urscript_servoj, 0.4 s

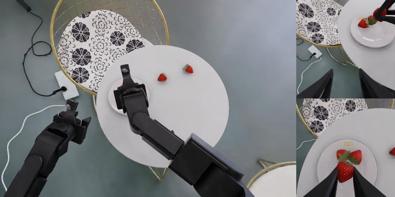R joints -40 -4 53 -65 -26 -37 54, 565 58 78, 63 13 -76, 21 -98 0, 25. L joints 14 -35 -27 98 37 1 -45, 470 211 84, 68 -32 -66, -44 -90 -1, 46. Camera 192 30 851, 40 -5 -91, -6 -100 3
servoj([-0.6947, -0.0726, 0.9317, -1.1394, -0.4517, -0.6488, 0.9511]) # right
rq_move(191) # right
servoj([0.2374, -0.6121, -0.4706, 1.7034, 0.6432, 0.0144, -0.7824]) # left
rq_move(137) # left

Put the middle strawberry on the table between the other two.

servoj([-0.6964, -0.0626, 0.9358, -1.1469, -0.4659, -0.6498, 0.9468]) # right
rq_move(192) # right
rq_move(136) # left
